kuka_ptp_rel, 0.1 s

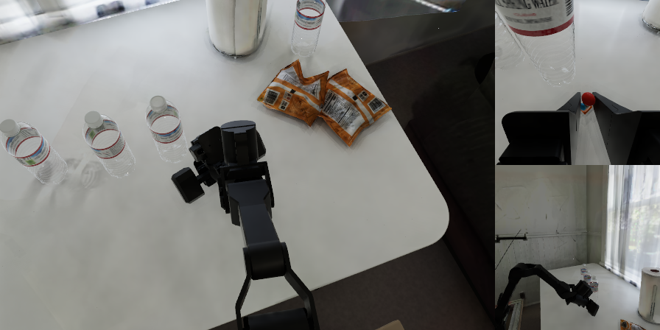R joints -13 119 72 4 -20 -19, 526 -61 44, 74 19 -65, 25 -97 0, 12. Camera 141 8 815, 39 -16 -91, -36 -93 1

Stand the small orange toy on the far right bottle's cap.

PTP_REL {A1 0.00, A2 -0.24, A3 1.05, A4 -1.30, A5 0.01, A6 0.00}
GRIP(7.6)
